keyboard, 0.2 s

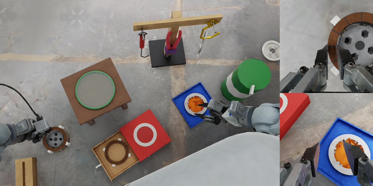R 239 1093 201, -59 77 25, 40 0 92, 39. L -385 1156 128, 29 94 18, 42 5 -91, 13. Camera 1200, 0 97 24, 100 0 0

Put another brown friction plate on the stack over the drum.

L> f5 w1 x13
